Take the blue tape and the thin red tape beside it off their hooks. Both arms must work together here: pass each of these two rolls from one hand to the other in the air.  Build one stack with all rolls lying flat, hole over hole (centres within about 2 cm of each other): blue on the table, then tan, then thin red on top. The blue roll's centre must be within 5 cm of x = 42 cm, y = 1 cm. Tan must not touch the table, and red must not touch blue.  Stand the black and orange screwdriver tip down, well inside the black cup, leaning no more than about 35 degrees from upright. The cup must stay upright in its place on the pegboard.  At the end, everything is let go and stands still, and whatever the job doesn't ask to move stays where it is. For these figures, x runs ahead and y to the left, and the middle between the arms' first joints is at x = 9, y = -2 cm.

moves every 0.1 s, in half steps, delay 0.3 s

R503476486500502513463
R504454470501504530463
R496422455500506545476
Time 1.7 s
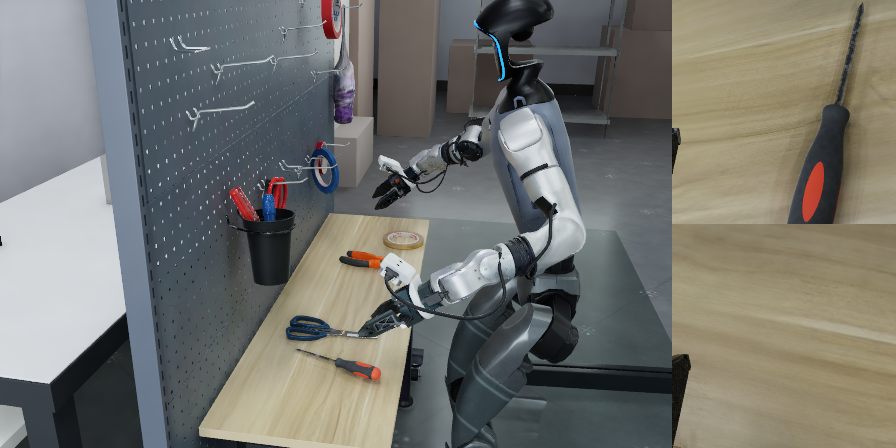C521 R529643664424565503501496600082e588592628 L515638490418555517531516594082e595599495

R482402455500506554494
R489402459500508554500
R497406462501508552500
R501408462501508552500
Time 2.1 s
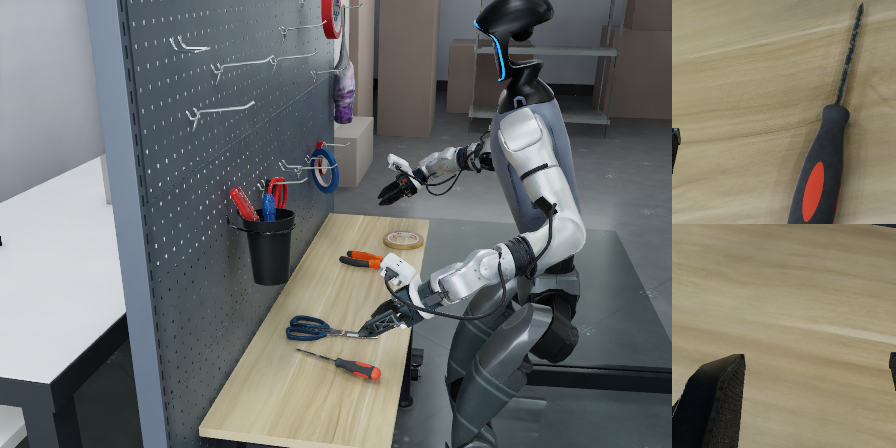C521 R532638658416554504503497600046e600598624 L515638490418555517531516594082e595599495

R505408464502510550500
R507410463502510550500
R509412464503510548500
R510414462503508548500
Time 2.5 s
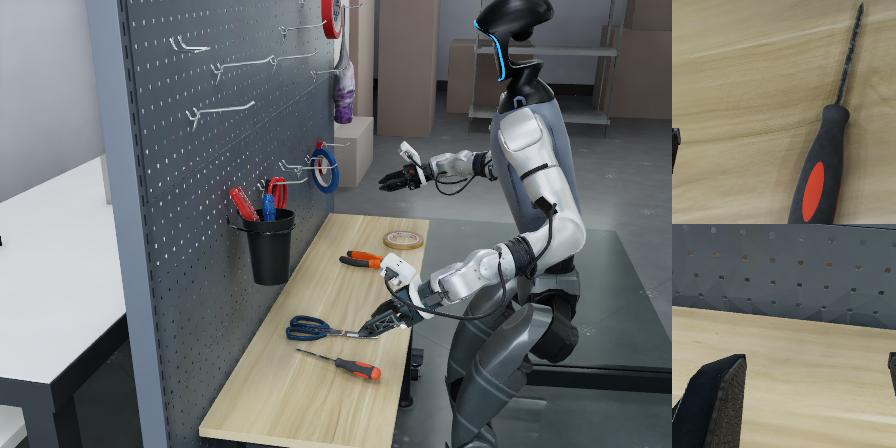C521 R532625650404529507508499600045e610602617 L515638490418555517531516594082e595599495

R513416462503508548500
R512444477502506532500
R508470493502504514500
R504492500
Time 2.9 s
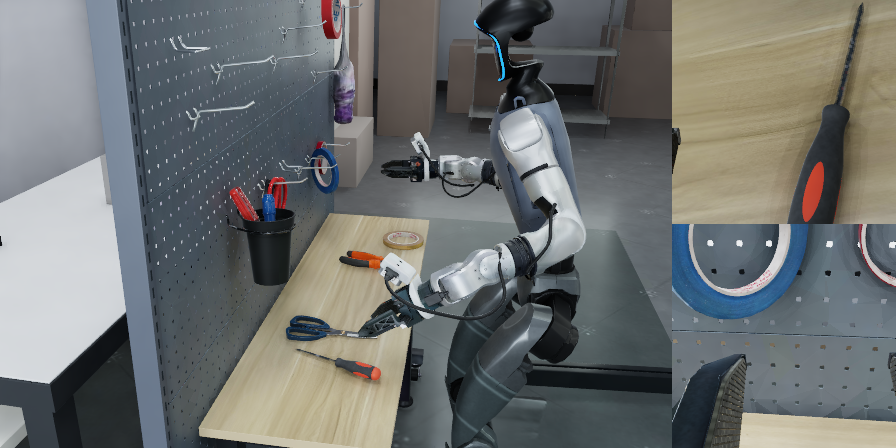C521 R532611643401501512512502599045e614605609 L515638490418555517531516594082e595599495

R505500503
R506502501
R506504501
R504502502
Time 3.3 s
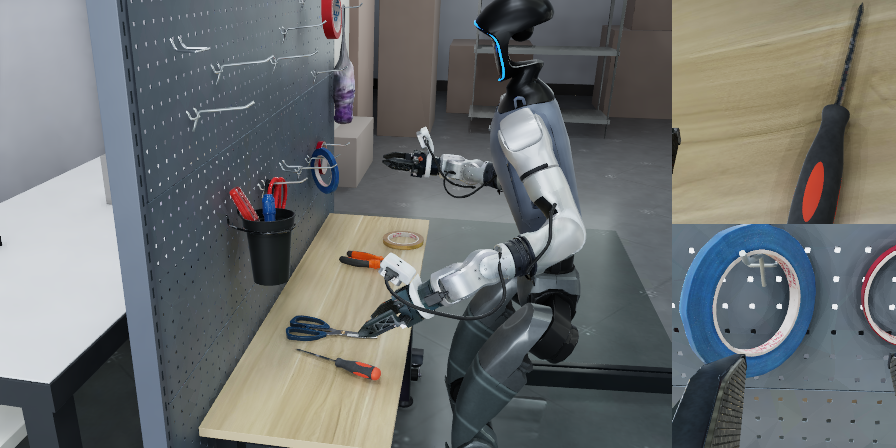C521 R533605641401491514514501599045e614606606 L515638490418555517531516594082e595599495

hold
hold
R487506495501490494500
R471508490504480488500
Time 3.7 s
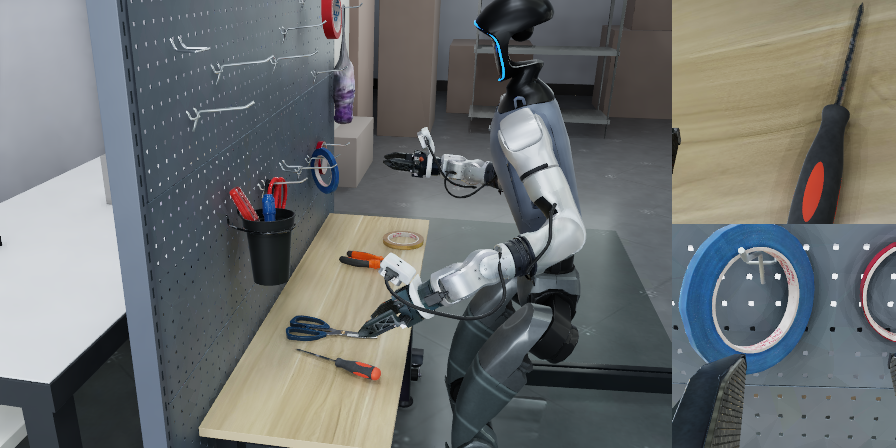C521 R533606641401491514514502599045e615606606 L515638490418555517531516594082e595599495

R456514485505470482500
R453518478504464479500
R453520478502464479500
R454520479502464479500
R454520481503464477500
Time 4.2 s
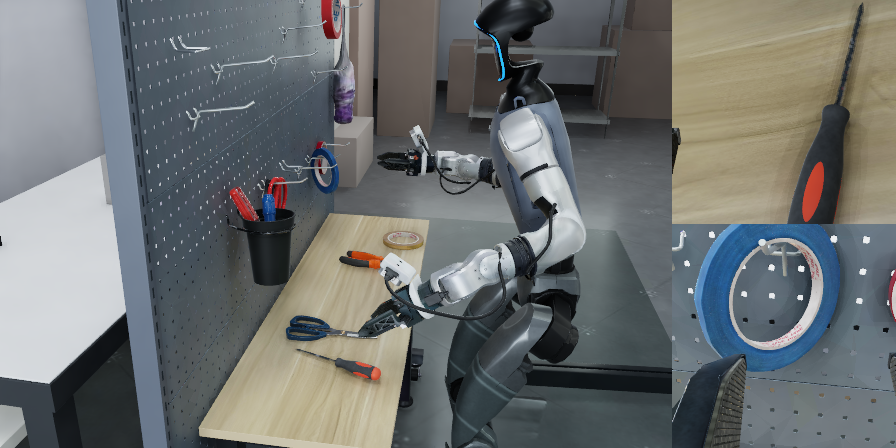C521 R528606640400497502502499600045e612605611 L515638490418555517531516594082e595599495

R455522482505464478500
R455522482505466478500
R454524481505466478500
R450522479505470478500
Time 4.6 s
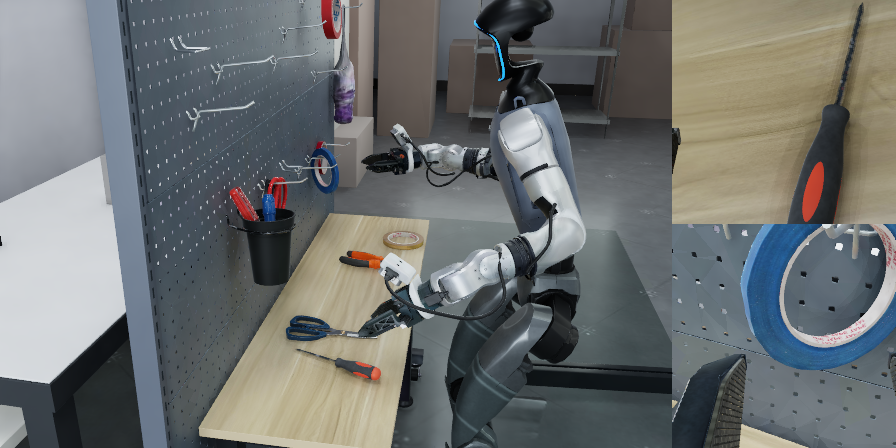C521 R520608636402509480480497598045e603602619 L515638490418555517531516594082e595599495

R452520480503476481500
R458518481503482486500
R471512487505488491500
R476508490504494496500
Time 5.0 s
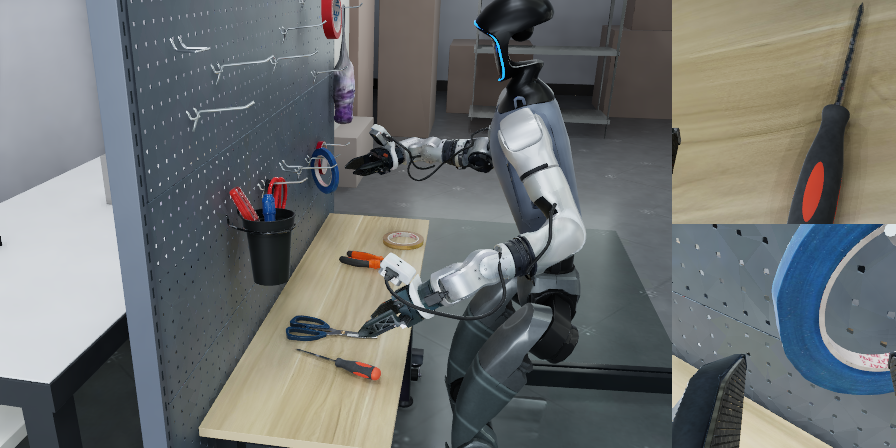C521 R510611632410520462461499592045e591597624 L515638490418555517531516594082e595599495

R479502489
R477496488
R479494489
R479492492
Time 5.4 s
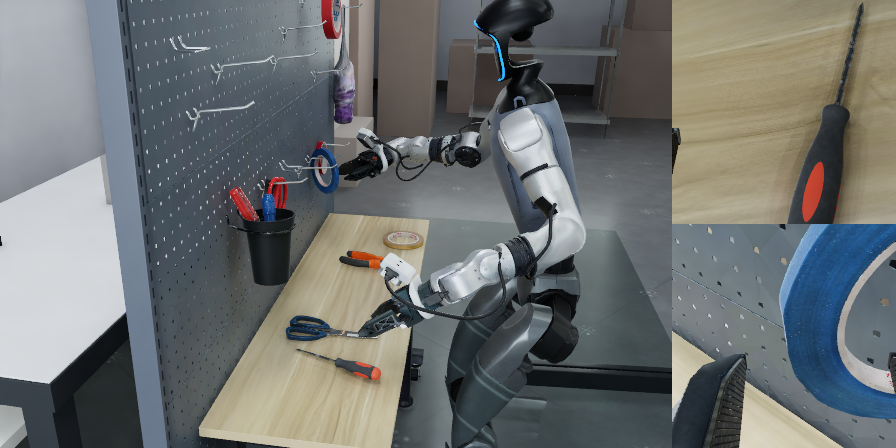C521 R505613629414525456455501589045e584594624 L515638490418555517531516594082e595599495

R479492492
R478490491
R479492492
R487492495
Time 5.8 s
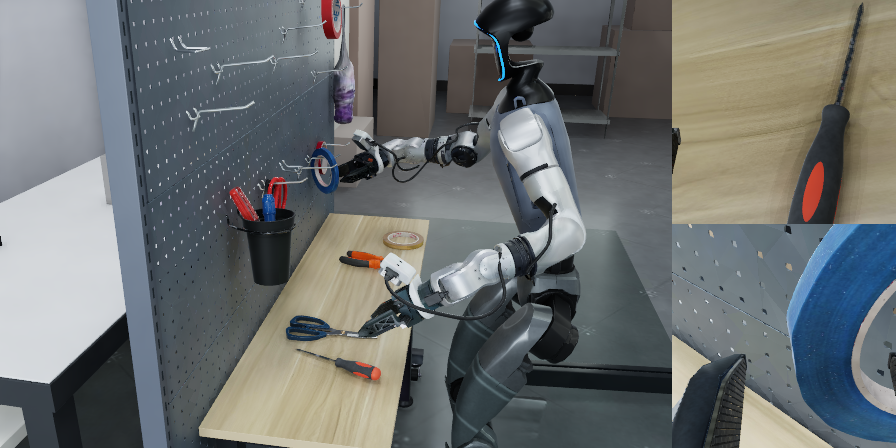C521 R503614627414525456454501589045e581594623 L515638490418555517531516594082e595599495

R492490498
R492488498
R492488498
R494490499
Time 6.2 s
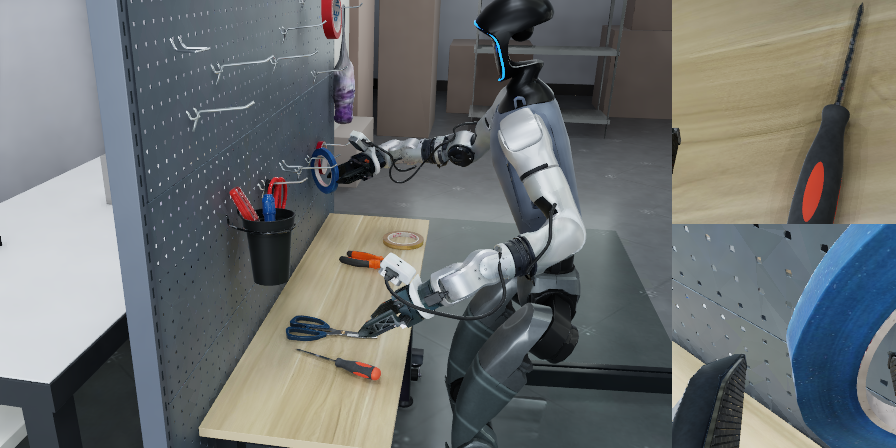C521 R501614626414526456454501589045e579593622 L515638490418555517531516594082e595599495

R496492500
R496494500
R497494501
hold
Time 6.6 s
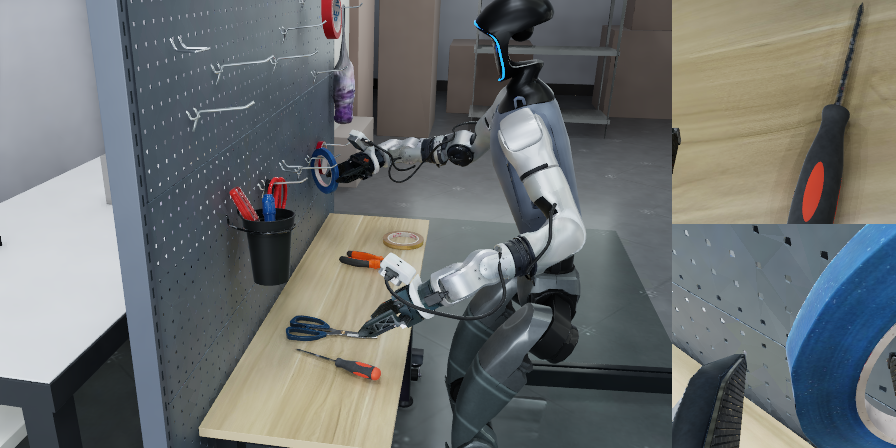C521 R500614626414525456454501589045e579593622 L515638490418555517531516594082e595599495

hold
hold
R500500500501500498460
R500500500501500498460
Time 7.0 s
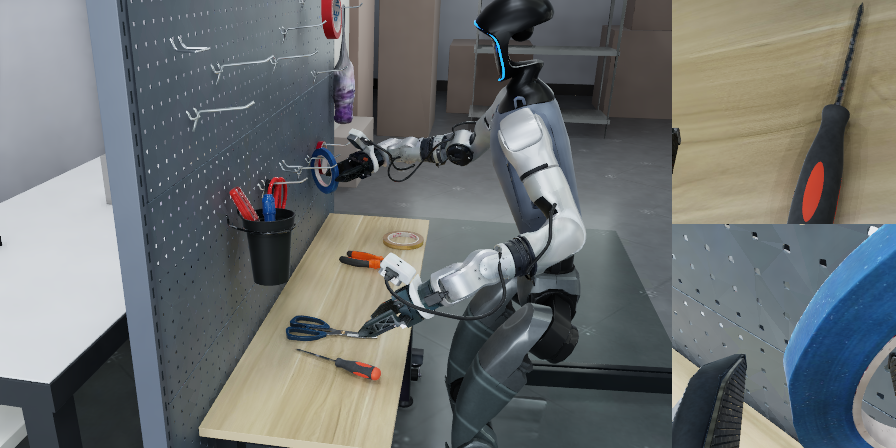C521 R500613626414525455454500589045e578593622 L515638490418555517531516594082e595599495

R500500500501500498469
R500502500500500500477
R500502500500500500477
R500502500500500500477
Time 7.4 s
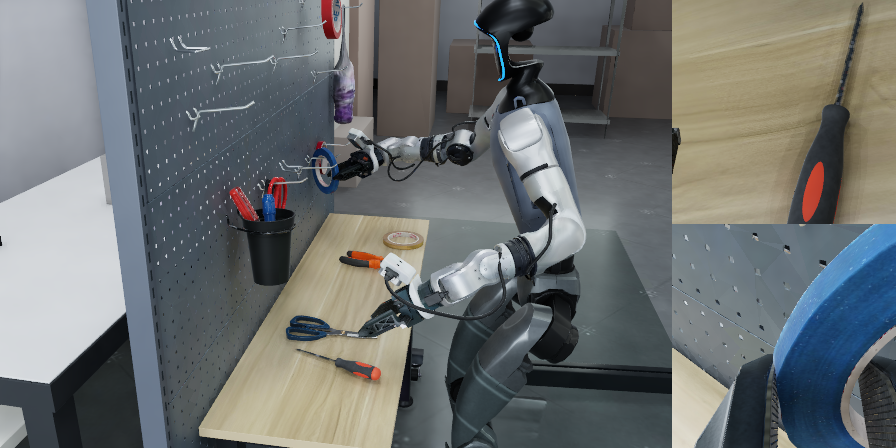C521 R500613626414525455454500589024e578592622 L515638490418555517531516594082e595599495

hold
hold
hold
hold
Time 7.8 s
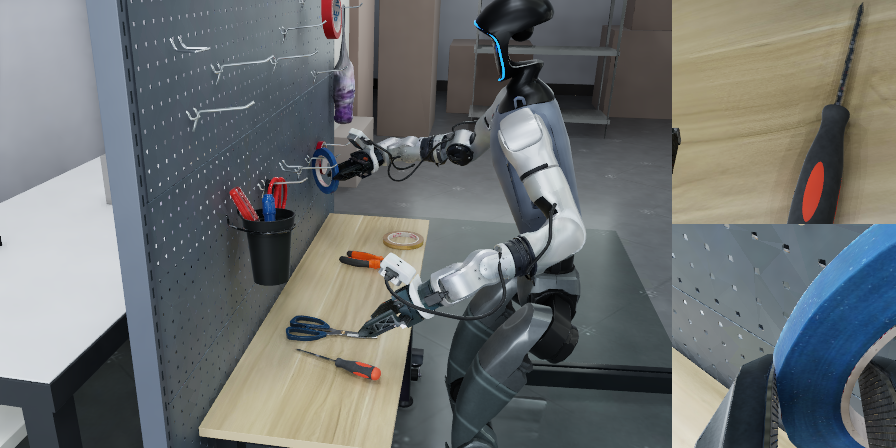C521 R500613626414525456454499589024e579593623 L515638490418555517531516594082e595599495

R515494496 L503496526511508492464
R528488494 L503490551522514484464
R543474490 L504486572530520477476
R546462489 L505486579532520476494
R558460487 L507486580533522474500
R568466485 L509486581533522474500
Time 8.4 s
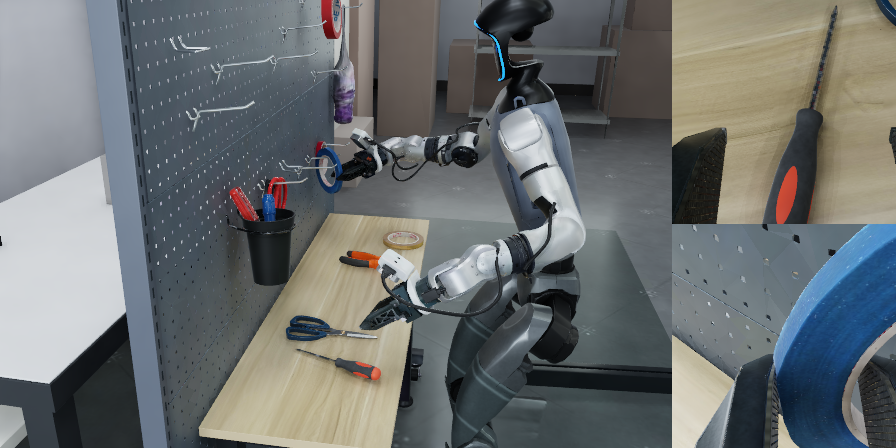C521 R503613625415527455454499589024e583594623 L515637495422558524536509593049e594599494

R575472484497500505490 L510486579531522473500
R578474483 L511488580531520473500
R573474476497498510490 L510488577531520473500
R570478468496498512490 L510486577531522473500
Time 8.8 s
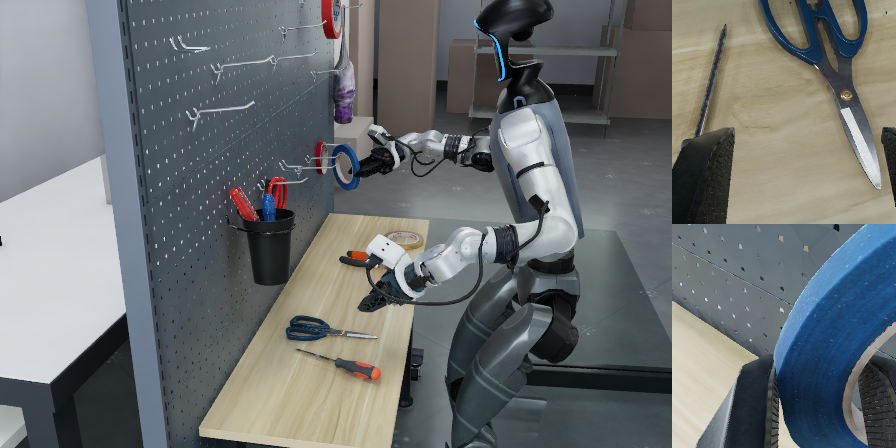C521 R515610623415528455453501589024e596597624 L516634507435562544547487588046e589598492

R543482477497498510490 L510492552522516482500
R526488462494494513490 L511494546521514481500
R517498444489488517490 L510492552522514482500
R518506442488488514490 L506490550521512481500
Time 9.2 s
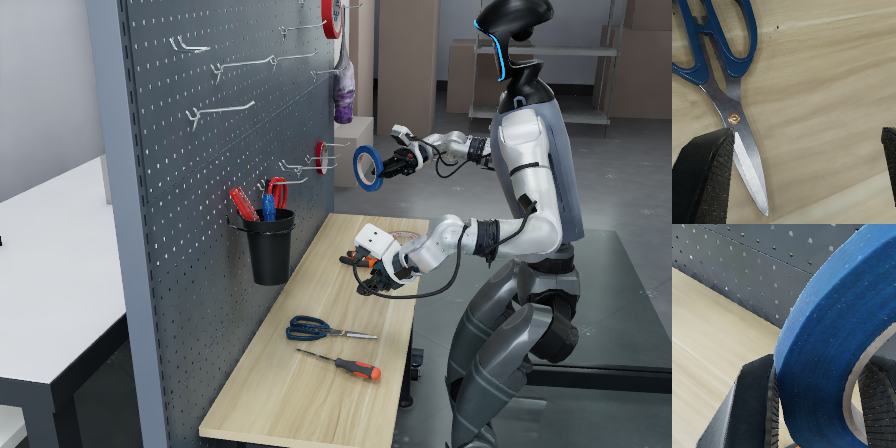C521 R527609618415526453452502588024e609599622 L516632520449561561553466578046e583598491

R518510437491484513490 L508490551521514481500
R519512431491484513490 L509490554523516480500
R519512436489486512490 L507490548522514484500
R519516436489484512490 L509490549522514482500
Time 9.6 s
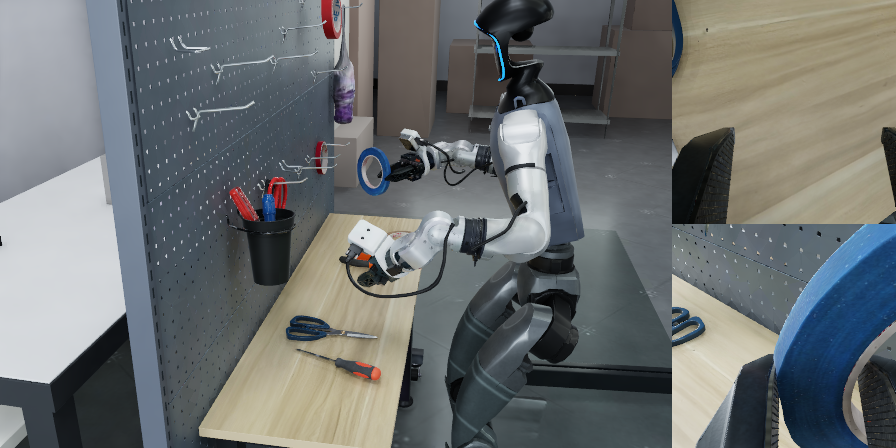C521 R530609609416516447447503585024e612602617 L517630528460557571554452569046e578598492

R520518429487482513490 L508488555523516480500
R519518436487484512490 L508488551522514482500
R519516431487484512490 L510490552522516480500
R522518426487484512490 L510488556523516480500
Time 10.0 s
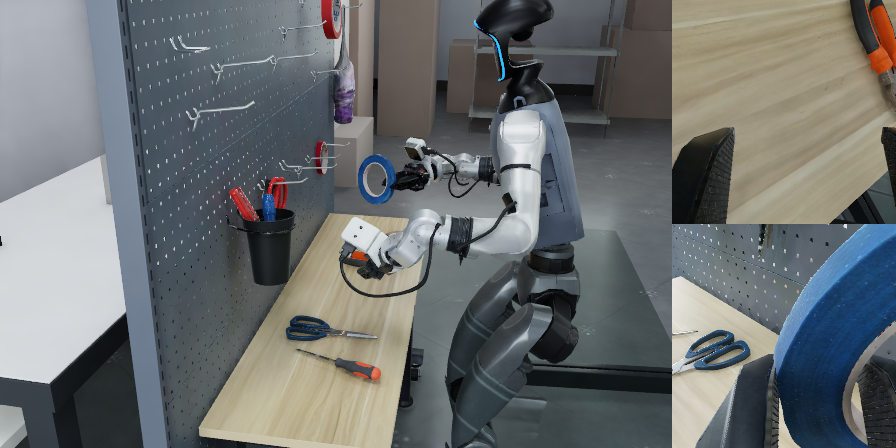C521 R532610598421505439439503579024e613604612 L518629536471552581555440558046e573599494

R520516434488484510490 L507488553522514482500
R518516437490484511490 L509488549522514484500
R516516441490486511490 L506486546519514485500
R516514441490488511490 L504486545519514485500
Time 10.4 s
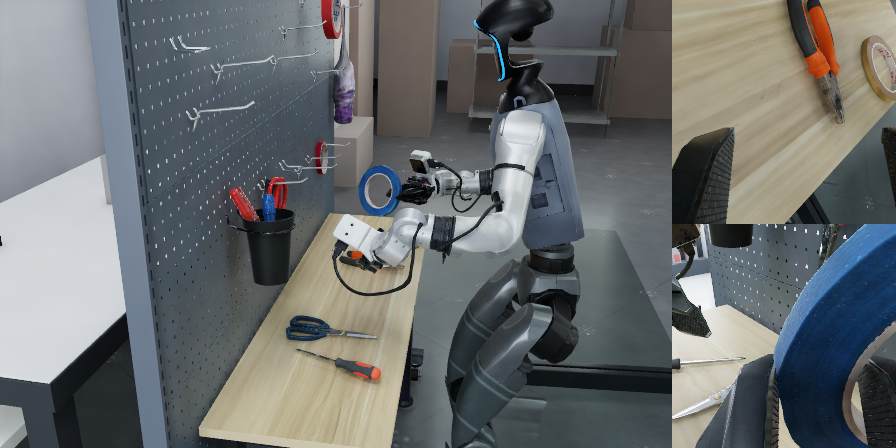C521 R534613586427494432432504573024e612607606 L519627544483544588552428546046e567599497

R515512452491488509490 L506490537516510486500
R515508461493490505490 L506490532514510489500
R512506468493492505490 L504488531513510491500
R512506472494494504490 L503486530513508493500
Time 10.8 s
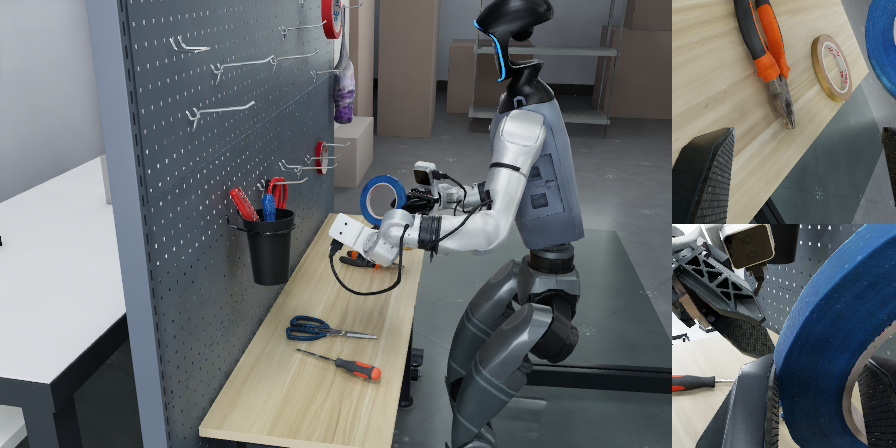C521 R536615577433486427426503568024e610608602 L519626551492536593548420535046e562599501

R511506474495494502490 L503490526511508492500
R510504476495494502490 L502490523510508494500
R510502476496494503490 L500488522510508494500
R509504478496496504490 L500490522509506496500
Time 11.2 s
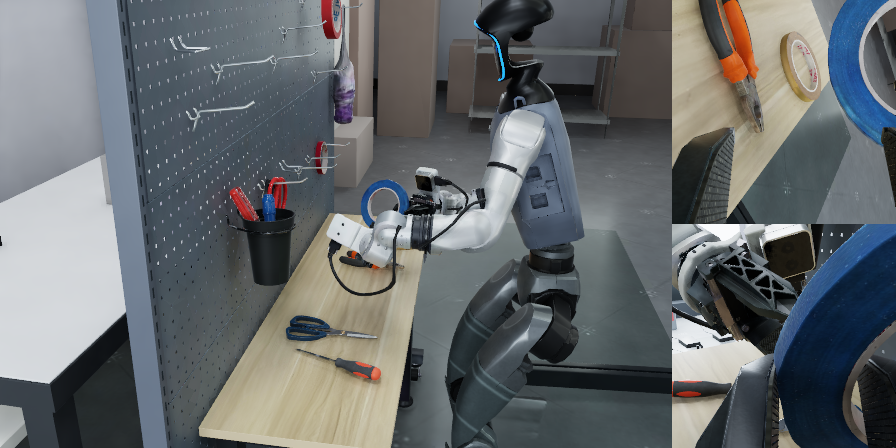C521 R537616574436483425424502565024e608609600 L520625555498530595545415528046e560599503

R508502479496496503490 L499490520508504497500
R507502486 L499492515
R508500488 L497492510
R507500490 L496492507
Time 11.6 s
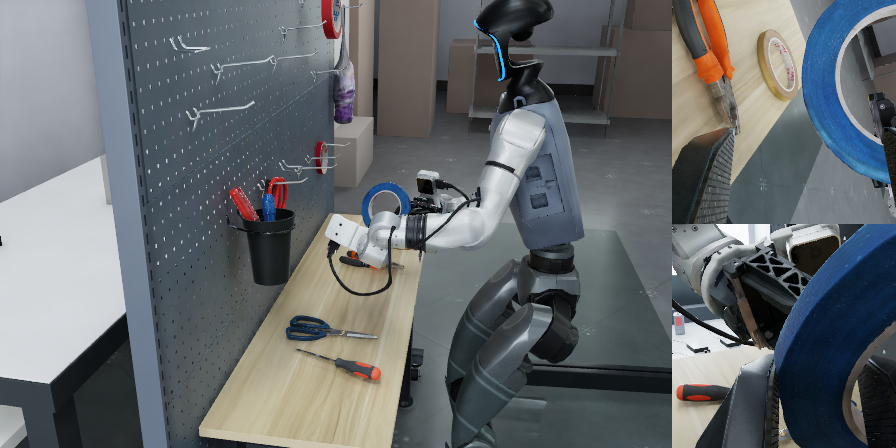C521 R537617571438481424422502563024e607609599 L521624558502525597542412522046e558599505

R506498492 L496490507
R506500492 L496490507
R505500494 L496490507
R504500496 L497492505
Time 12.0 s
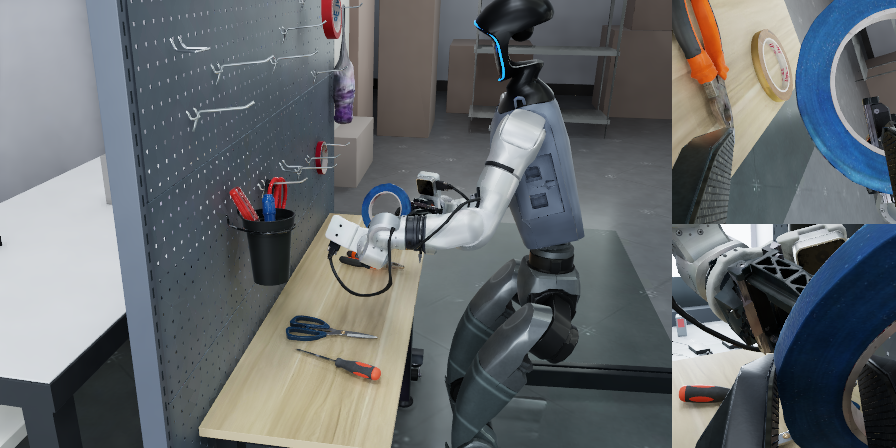C521 R537617570438480424422502563024e607609598 L521624559502524597541411521046e558599506

L498496504
hold
hold
hold
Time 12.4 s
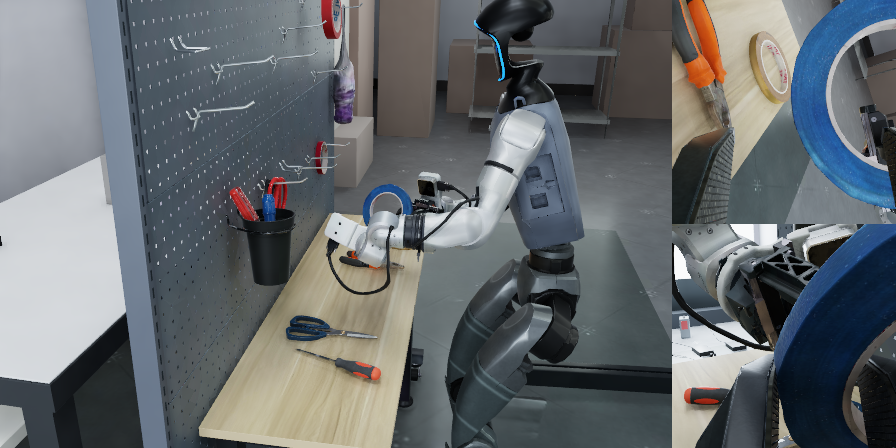C521 R538617570439480423422502562024e607609598 L520624559503524597542412521046e557599506

hold
L504502520
L510506538
L513510554
L512510551
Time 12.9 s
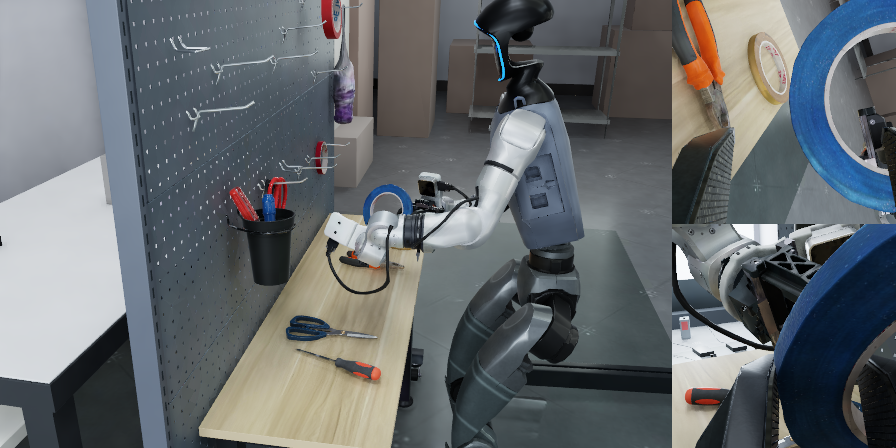C521 R538617569439480423422502562024e607609598 L520624560503524597542412520046e557599506

L513514545
L512512535
L506508519
L507510513
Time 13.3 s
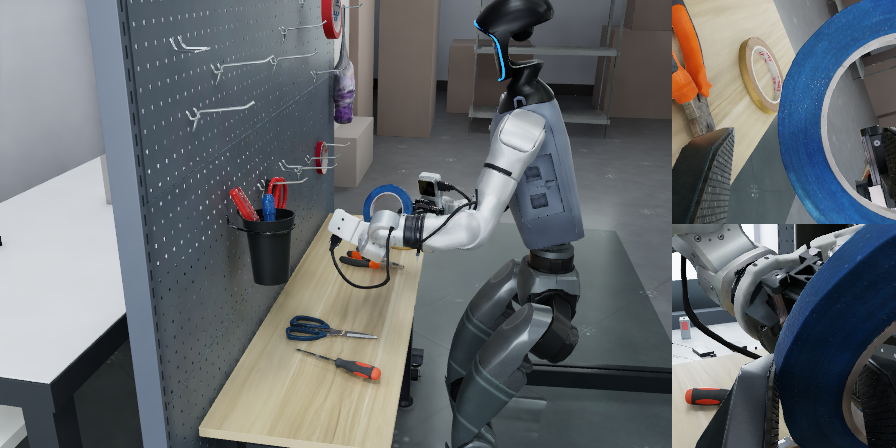C521 R538617569439480423422502562024e607609598 L522625569503523597543412519046e558602511

L509512513
L510512516
L510512516
L511512514
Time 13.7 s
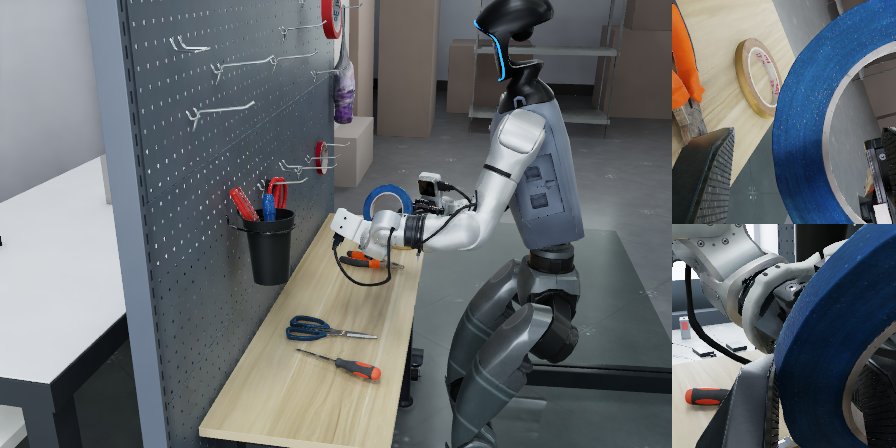C521 R538617569439480423422502562024e607609598 L523626573503523597542411519046e559603513

L511512514
L509512513
L507510508
L507510504
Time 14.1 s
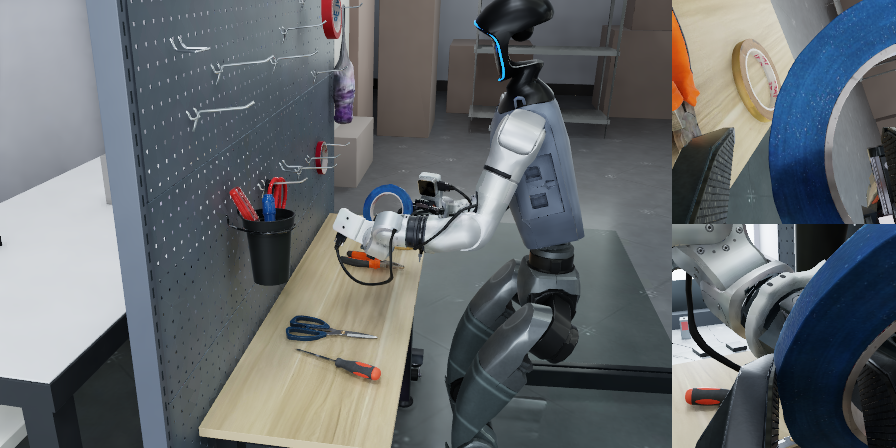C521 R538617569439480423422502562024e607609598 L524627576503522597542411519046e560604515

L504508500
L504508500
L504506500
L504506502
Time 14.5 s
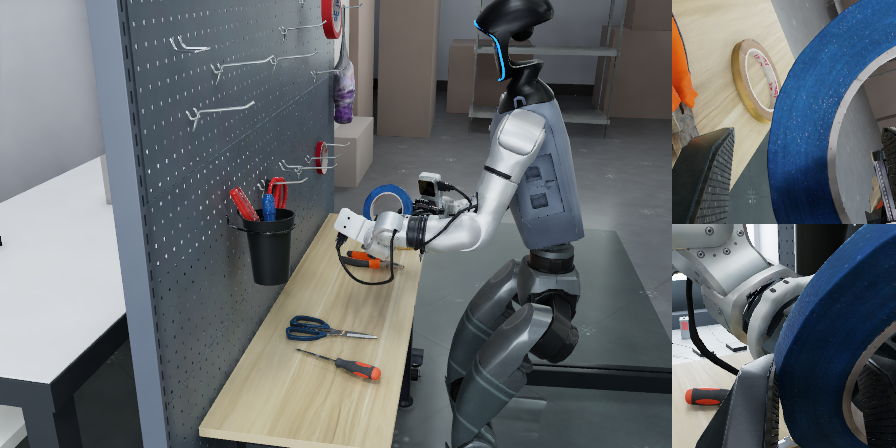C521 R538617569439480423422502562024e607609598 L525627577503522597542411519046e560605516

L504506502
L504504502
L502502501
hold
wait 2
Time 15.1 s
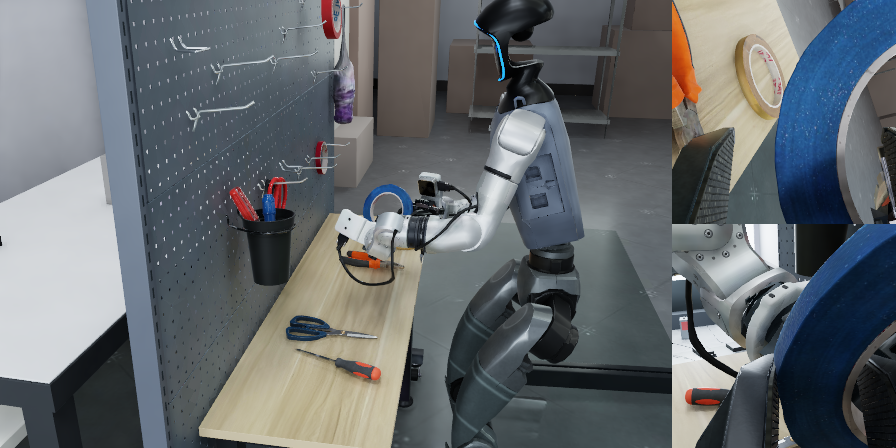C521 R538617569439480423422502562024e607609598 L526628577503523597542412520046e560605516

L500498500499500502460
L500498500499500502460
L500500500500500500468
L501502498500500500479
L501502498500500500479
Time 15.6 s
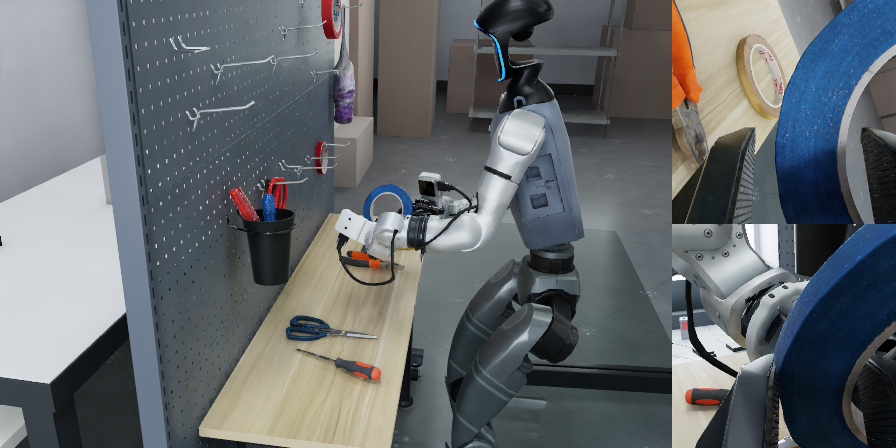C521 R538617569439480423422502562024e607609598 L526628577503524597543412520028e561605516

L501502498500500500479
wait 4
R499498502498500499519
R499498502498500499519
R499498502500500500516
L497496501
L497496501
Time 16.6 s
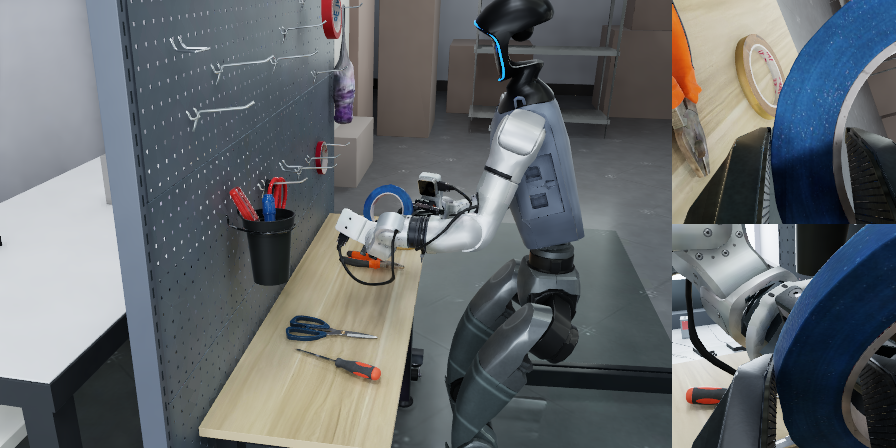C521 R538617569439480423422502562032e607609598 L526628577503524597543412520023e561605516

L497496501
L498494504
L498496504
L499496502
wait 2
R512508517 L490494488497498501490
R525516535 L480490474495498502490
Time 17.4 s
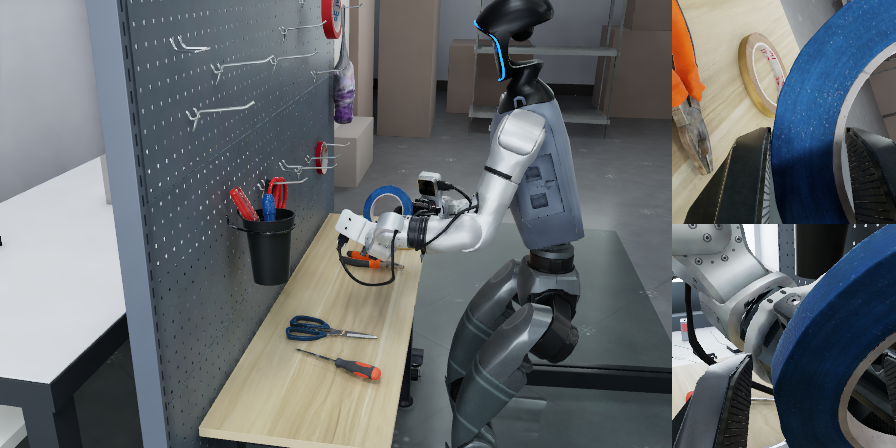C521 R538617569439479423421502562041e608609598 L526629577503524597543412521023e560605516

R530522560501508494500 L476500472486496506490
R526524578505514485500 L478512478479494510490
R518518567505514485500 L485518486479494510490
R510516570508518479500 L482524482474494512490
R504518576511524474500 L480532481469492513490
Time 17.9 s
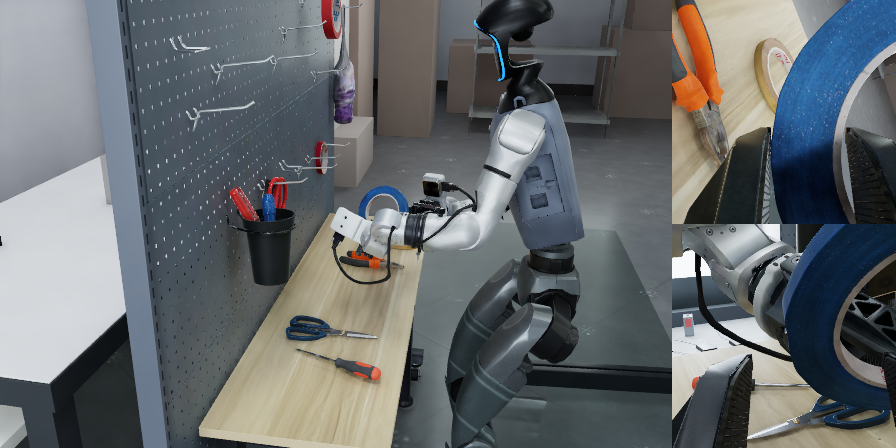C521 R542620575438482424422504562041e610608600 L522628574501529596545414525023e559604514

R503522591515528470500 L477536479463490515490
R501520592515528470500 L476534481464490518490
R502520593516528468500 L479534480462490517490
R504522594516528468500 L477536479461492519490
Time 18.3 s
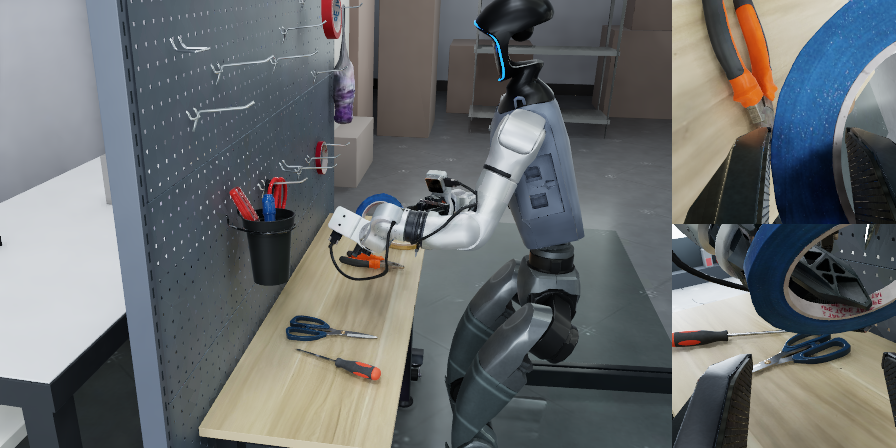C521 R545624586429496429429510570041e616606605 L519632572495543590550423539023e559604514

R503522596516530468500 L480538478462492517490
R502522598516530468500 L479538480462492517490
R504520598516530468500 L478534482464492518490
R506520599517530466500 L477534479461492519490
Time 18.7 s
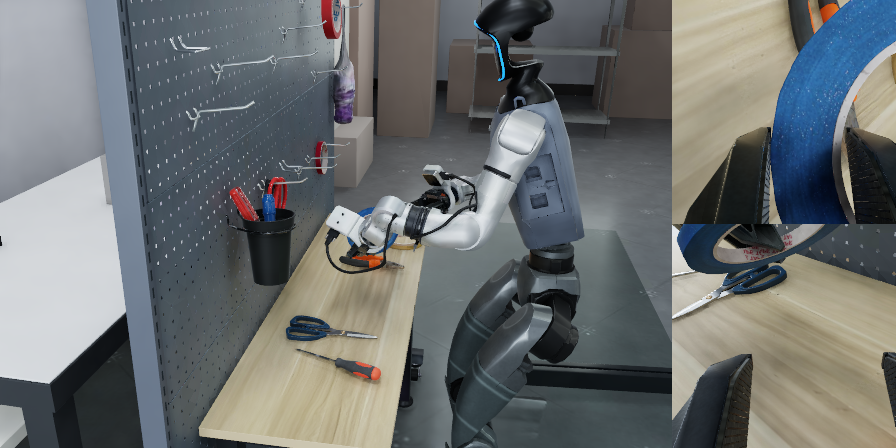C521 R546628601422517440442515580041e621602611 L515637569485559579554438557023e559604515

R509520598517530466500 L477534479461492519490
R509520601517530466500 L476532481461492519490
R509520601516530468500 L475534478461490519490
R509520603518530469500 L473534478461490519490
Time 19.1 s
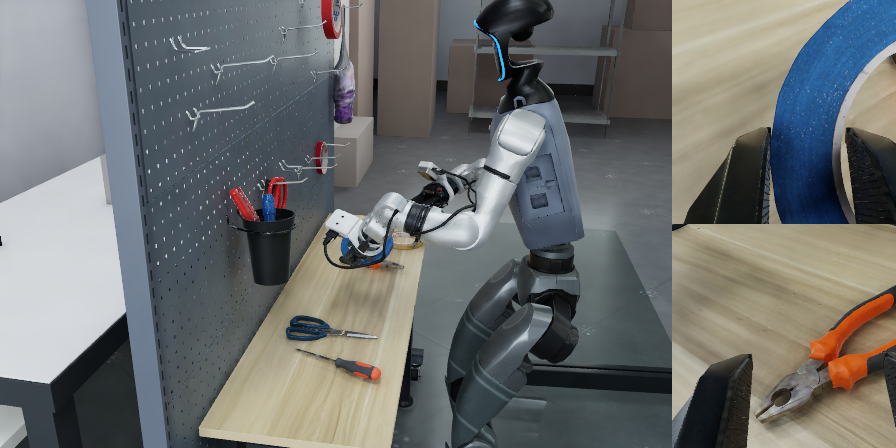C521 R547632615419539455458516589041e622598616 L512642566475572565556456570023e560605517

R509520603518530469500 L473538478461492519490
R512520605519532467500 L473540478462492521490
R512518600518530469500 L479548480467494517490
R512514591518526473500 L481550484475494514490
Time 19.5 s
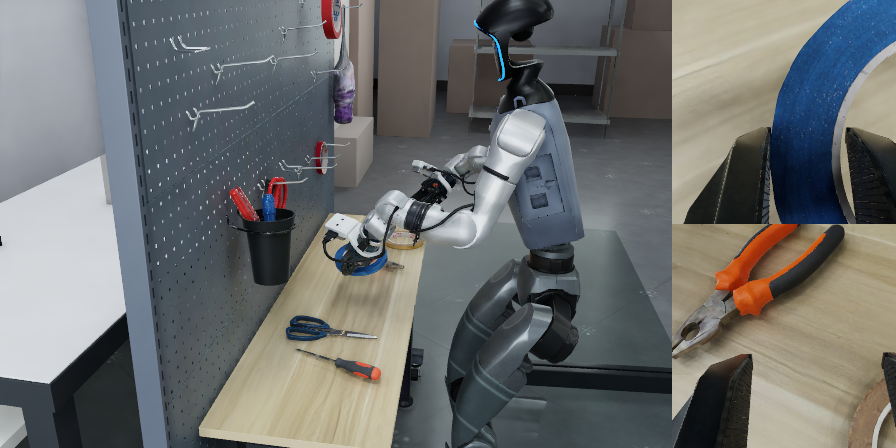C521 R548637629424558471474515595041e621595621 L509647564465581548556477580023e560605521

R511510580515522479500 L485548486478496512490
R511506555512516486500 L489530490487498509490
R508504547508514488500 L492520494492500507490
R506500546510512489500 L493518496496502504490
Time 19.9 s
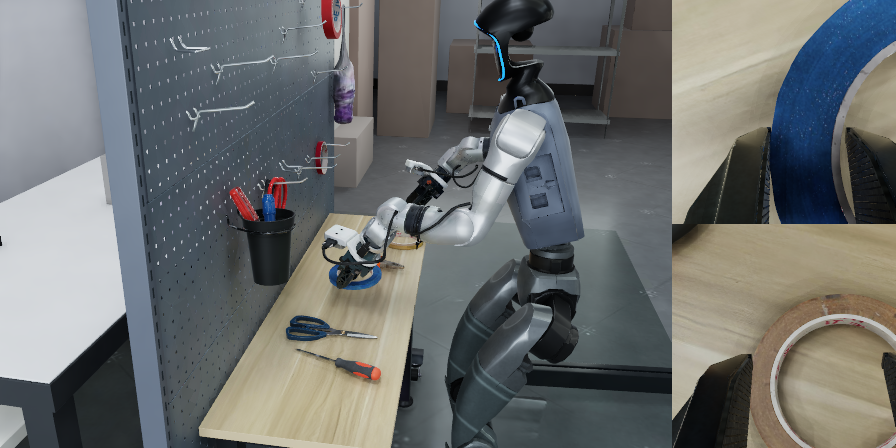C521 R549640642432572486489510599041e617593625 L506655561457584533554494584023e560605524

R505500547510512489500 L496520498496502504490
R507500544509512491500 L498518499
R505498538508510493500 L497514501
R505496538508510493500 L498514499
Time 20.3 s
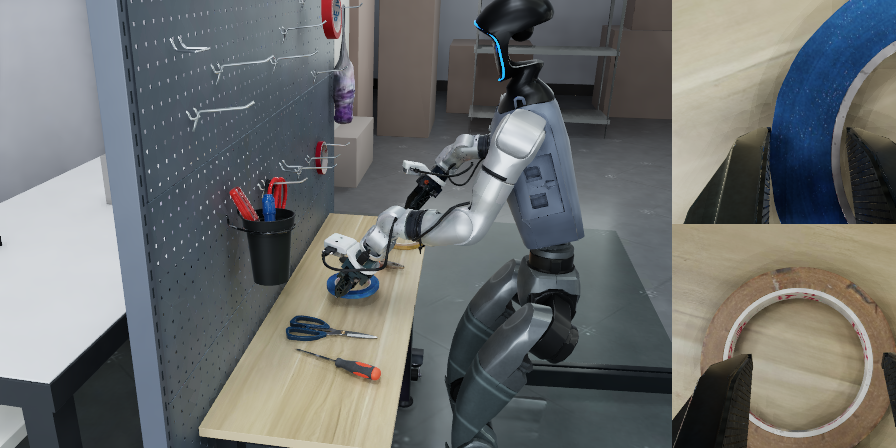C521 R550642647438578492495507600041e614592627 L505660560455584529553498585023e560605525

R505494538508510493500 L498512499
R504496540509510496500 L497512501
R503494533508508497500 L497508501
R502492528507506499500 L498506499
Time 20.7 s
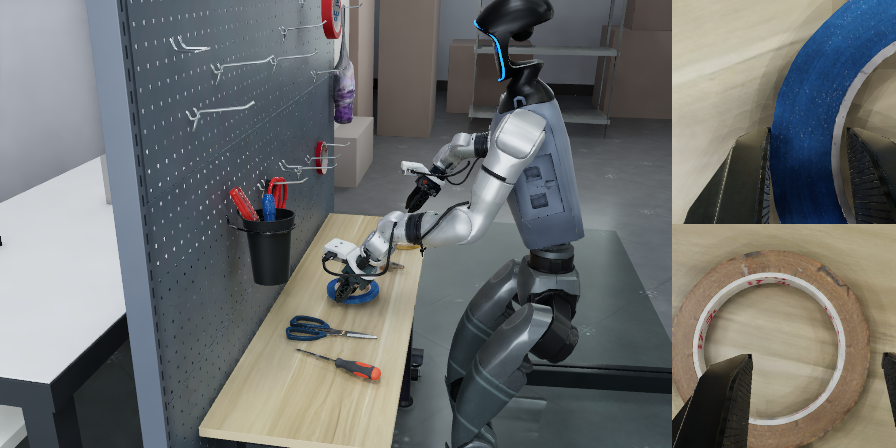C521 R551643650442581495499505600041e612592628 L505662560455584529552499585023e560605526

R500488522504504500500 L504506497
R500488522504504500500 L504506497
R500488522506504501500 L504506497
R499490520505504503500 L504506497
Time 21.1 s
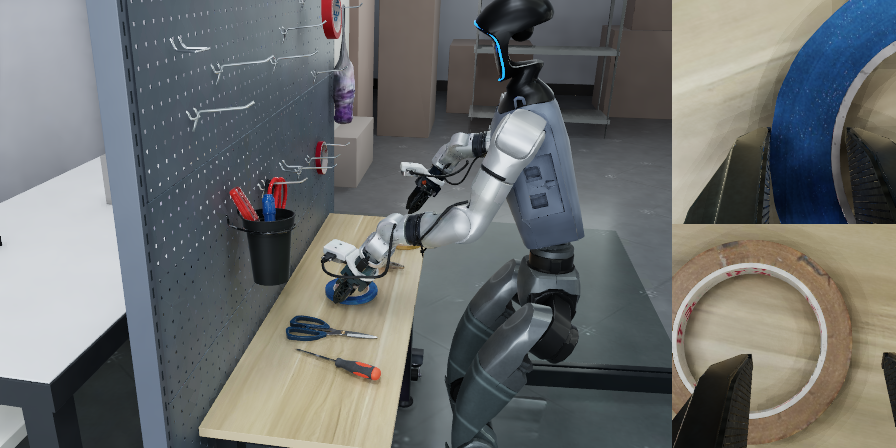C521 R551644652444583498501504600041e611592628 L504663561454583530553499585023e560605526

R498490517 L504506496
R501492512 L504506496
R499496506 L504504496
R500498504 L504504496
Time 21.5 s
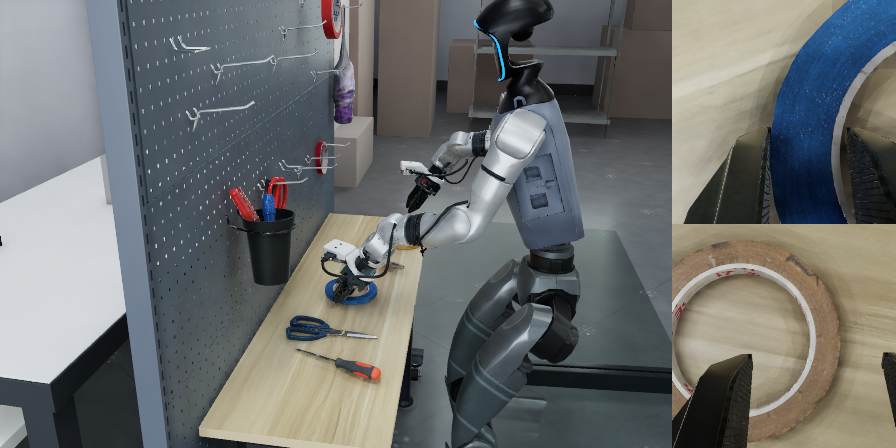C521 R551644653444583499502502600041e611591629 L504663561453583529553500585023e560605526

L504504497
L504504497
L504504497
L504504497
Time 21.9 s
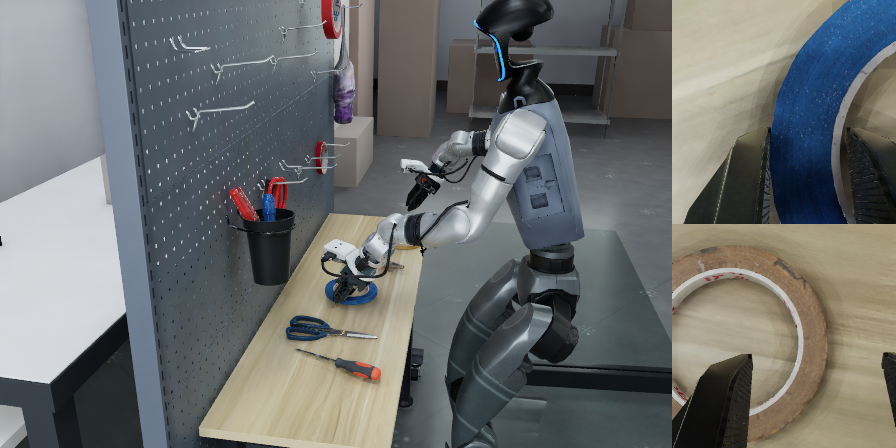C521 R551643654443582500503502600041e611591629 L504663561453583529554501584023e560605526

L504504497
R498504499 L504504497499500497521
R497506501 L504504497499500497521
R496512500 L504504497499500497518
R496518496 L505504503
R494524495 L505504503
R494526495 L505504503
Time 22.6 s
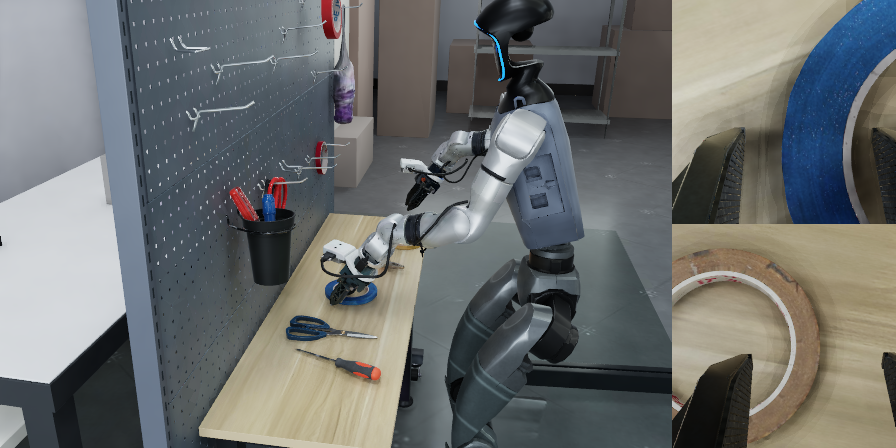C521 R551643655443582501503501600041e610591629 L503663560452583528553502585040e559605526

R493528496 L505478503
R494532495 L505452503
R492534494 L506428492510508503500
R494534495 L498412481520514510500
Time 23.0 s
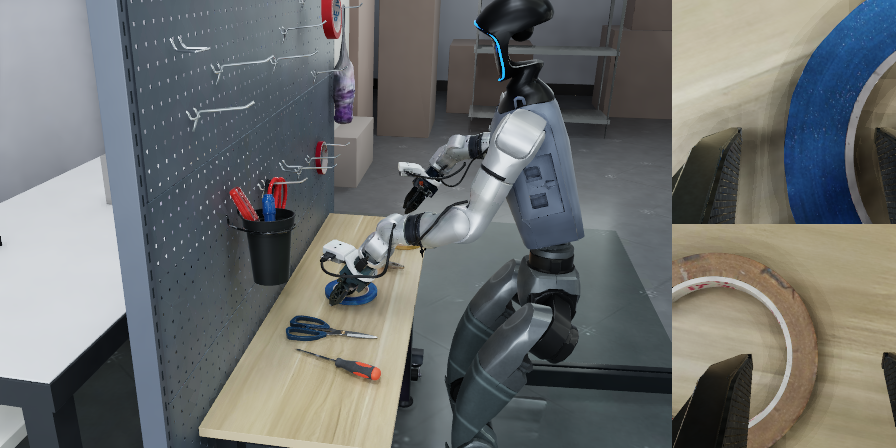C521 R549646656442582502503501600041e608592628 L504663560453584528554502584042e560605525

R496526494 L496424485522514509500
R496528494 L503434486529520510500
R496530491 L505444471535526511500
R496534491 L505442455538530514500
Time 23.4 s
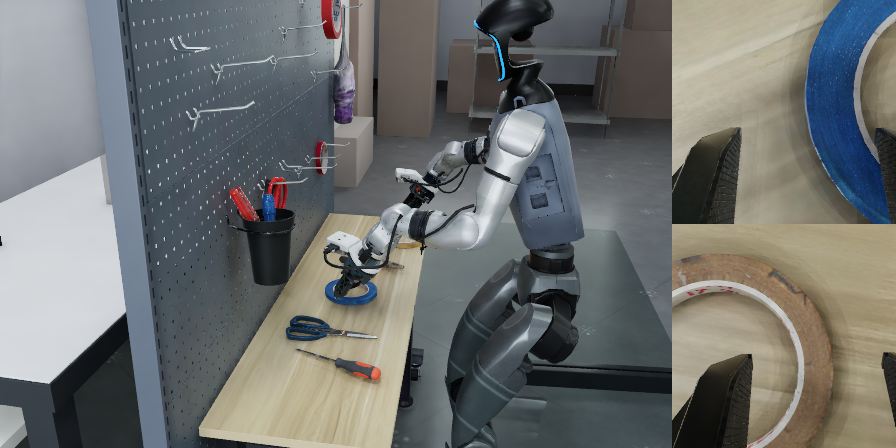C521 R548650656442582502504500600041e605594628 L506655555455584531557500582042e562606519

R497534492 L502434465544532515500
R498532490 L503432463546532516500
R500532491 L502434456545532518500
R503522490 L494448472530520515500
